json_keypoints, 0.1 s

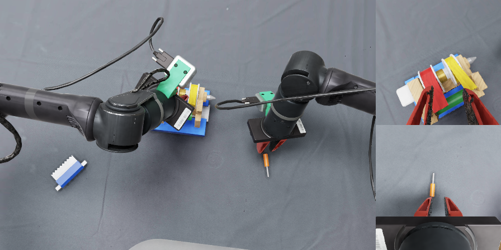R 366 -112 56, -37 7 -93, -24 96 17, 22. L 438 85 159, 48 -29 -83, -53 -84 -2, 29. Camera 206 41 921, 22 2 -97, 9 -100 0
{"right": {"points": [409.9, -120.6, 167.0, 370.7, -132.1, 52.3, 360.7, -92.3, 59.3]}, "left": {"points": [380.2, 119.3, 258.1, 425.4, 64.6, 158.4, 451.3, 105.6, 159.4]}}

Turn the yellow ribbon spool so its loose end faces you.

{"right": {"points": [407.6, -123.6, 165.7, 365.5, -143.2, 53.1, 357.7, -102.0, 56.7]}, "left": {"points": [394.3, 109.3, 257.1, 436.2, 57.6, 154.4, 457.0, 101.6, 152.3]}}
